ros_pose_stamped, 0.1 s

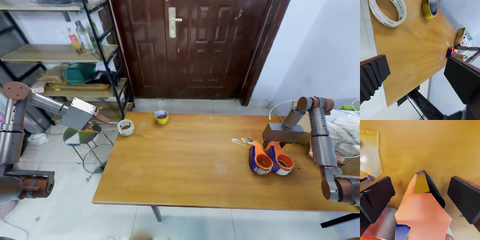R 617 -483 35, 0 0 -100, -7 -100 0, 72. L 622 353 189, 11 -70 -70, -1 -71 71, 72. Base. Head 0 46. Camera 149 0 714, 69 0 -72, 0 -100 0
right_pose: {position: {x: 0.6166, y: -0.4833, z: 0.0351}, orientation: {x: -0.999, y: 0.036, z: -0.002, w: 0.002}}
right_gripper: {position: 0.0720}
left_pose: {position: {x: 0.6224, y: 0.3534, z: 0.1892}, orientation: {x: 0.923, y: 0.018, z: 0.053, w: 0.382}}
left_gripper: {position: 0.0720}
base: {forward: 0.0000, left: 0.0000, turn_left: 0.000}
head: {pan: 0.000, tilt: 0.798}

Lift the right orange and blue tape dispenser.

right_pose: {position: {x: 0.6167, y: -0.4834, z: 0.0353}, orientation: {x: -0.999, y: 0.036, z: -0.003, w: 0.001}}
right_gripper: {position: 0.0658}
left_pose: {position: {x: 0.6223, y: 0.3531, z: 0.1889}, orientation: {x: 0.923, y: 0.018, z: 0.053, w: 0.381}}
base: {forward: -0.0002, left: 0.0000, turn_left: 0.000}
